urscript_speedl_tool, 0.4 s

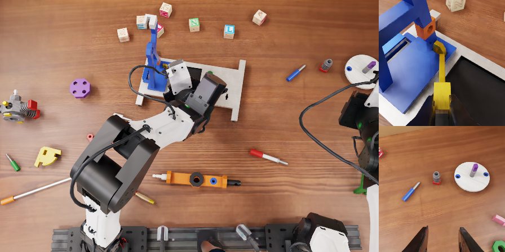R 372 652 268, 22 62 76, 96 0 -28, 27. L -47 824 384, -32 57 76, 91 -3 41, 13. Camera 886, -1 95 30, 100 1 0

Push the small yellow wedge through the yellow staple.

speedl(in_tool([0.000, 0.000, 0.000, 0.00, 0.00, 0.00]), a=5) # right
rq_move(184) # right
speedl(in_tool([-0.001, 0.002, -0.004, -0.01, 0.00, 0.00]), a=5) # left
rq_move(255) # left
